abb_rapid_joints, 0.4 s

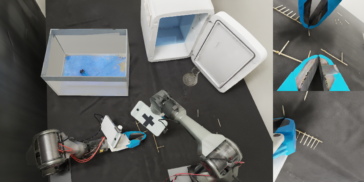R joints 23 97 -70 2 66 37, 240 -126 28, 1 2 -100, 63 77 2, 1. L joints 6 106 -13 1 -61 105, 149 -66 20, 34 -82 -46, -70 -55 46, 0. Camera 20 -30 968, 36 1 -93, 7 -100 1
T_ROB_R: MoveAbsJ [23.4,96.7,-69.7,2.1,66.5,37.0], vmax, fine, tool0;
T_ROB_R: g_MoveTo 0.8;
T_ROB_L: MoveAbsJ [5.7,105.9,-12.7,0.7,-61.0,105.1], vmax, fine, tool0;
T_ROB_L: g_MoveTo 0.0;

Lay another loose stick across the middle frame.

T_ROB_R: MoveAbsJ [27.8,100.5,-75.7,5.2,68.0,58.1], vmax, fine, tool0;
T_ROB_R: g_MoveTo 0.0;
